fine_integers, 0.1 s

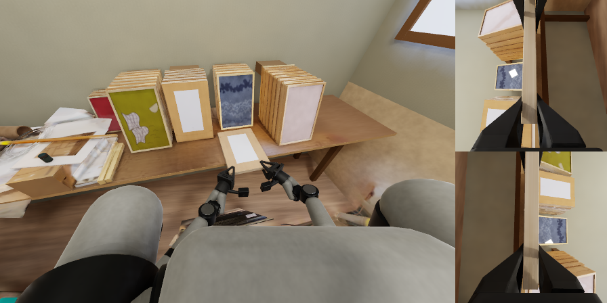R 517 -109 11, 73 68 -2, 1 2 100, 19. L 483 34 10, 91 -41 0, 0 -1 -100, 17. Base. Camera 66 59 557, 70 0 -71, 0 -100 0
51665,-10875,1120,7575,17518,17173,1866,48255,3429,975,-9831,15124,-15200,1725,0,0,0

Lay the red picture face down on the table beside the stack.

51455,-10729,451,7742,17523,17183,0,47855,3160,197,-9935,15244,-15177,0,-2,3,0
